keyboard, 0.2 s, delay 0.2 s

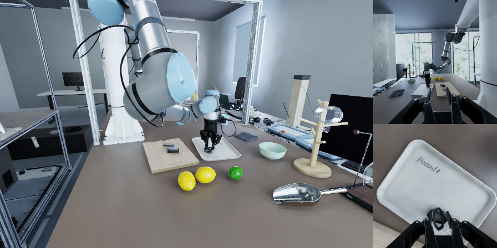R 136 436 923, 0 100 -1, 71 -1 -70, 42. L -154 185 1448, 30 0 -96, -96 0 -30, 46. Camera 464, 0 31 95, 100 0 0

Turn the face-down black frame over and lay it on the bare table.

R> x40
